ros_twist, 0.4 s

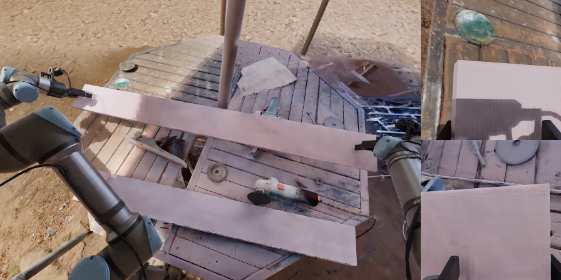R 735 -448 147, 28 43 -86, 19 -90 -39, 88. L 641 858 101, 53 -43 -73, -8 -88 47, 88. Camera 125 2 901, 51 18 -84, 33 -94 0

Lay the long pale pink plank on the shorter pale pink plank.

right_twist: {linear: {x: -0.102, y: -0.042, z: 0.002}, angular: {x: 0.02, y: 0.21, z: 0.04}}
right_gripper: {position: 0.088}
left_twist: {linear: {x: -0.156, y: -0.048, z: 0.041}, angular: {x: 0.02, y: 0.21, z: 0.04}}
left_gripper: {position: 0.087}
